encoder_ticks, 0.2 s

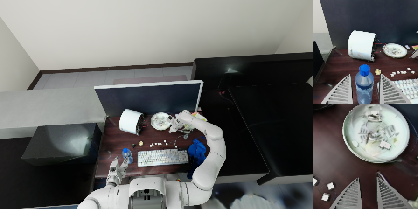R joints 9 -42 -101 -78 71 -51 9, 621 -188 68, 28 17 -95, 71 -70 8, 35. L joints 152 20 -6 -171 -16 28 15, 311 203 256, 86 -8 -50, -9 -100 0, 60. Camera -127 -43 1339, 65 -2 -76, -5 -100 -3
2146,1570,900,1162,2858,1469,2149,35,3774,2274,1978,106,1860,2363,2222,60

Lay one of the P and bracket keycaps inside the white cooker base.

2204,1537,820,1058,2699,1448,2314,33,3774,2274,1978,106,1860,2363,2222,62
